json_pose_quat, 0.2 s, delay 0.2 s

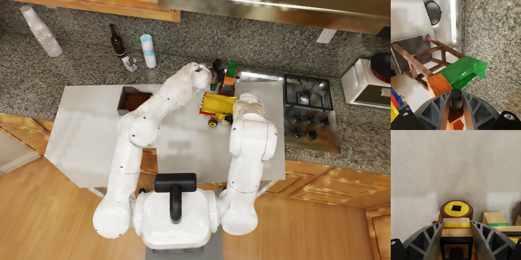R 461 -298 90, 27 -8 -96, 24 97 -1, 31. L 658 -222 245, 60 -53 -59, 62 -16 77, 13. Camera -117 -39 1085, 48 -3 -88, -3 -100 2
{"right": {"position": [0.461, -0.298, 0.090], "rotation": [0.140, 0.118, 0.983, -0.023], "gripper": 0.031}, "left": {"position": [0.658, -0.222, 0.245], "rotation": [0.434, 0.751, 0.483, 0.123], "gripper": 0.013}}

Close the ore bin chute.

{"right": {"gripper": 0.000}, "left": {"position": [0.669, -0.224, 0.246], "rotation": [0.435, 0.750, 0.483, 0.125], "gripper": 0.011}}
